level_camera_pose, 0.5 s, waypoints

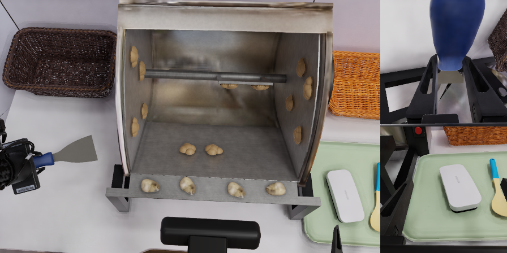R 363 768 116, 9 6 99, 100 3 -9, 94. L -336 734 263, 7 89 45, -26 -42 87, 27. Camera 874, 0 90 43, 100 0 0
R591692279509506599600503491094 L416684316507589545474458587027

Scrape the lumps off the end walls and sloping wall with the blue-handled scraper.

L430654306509567574537429560000
